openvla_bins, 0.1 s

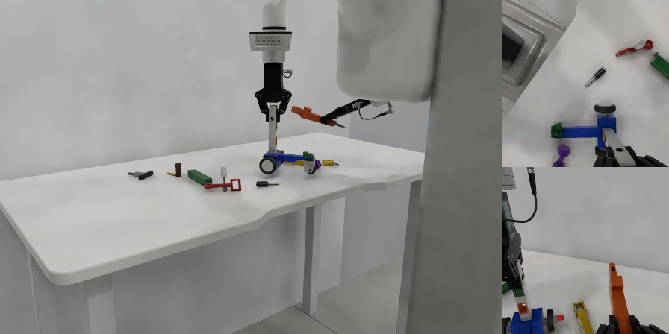R 209 -134 1239, -77 32 55, 52 -19 83, 18. L 56 -126 1138, 0 97 25, -96 -8 28, 18. Camera 318, 0 -97 -26

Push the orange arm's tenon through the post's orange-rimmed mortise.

128 129 124 127 127 127 0 128 129 128 128 128 128 0
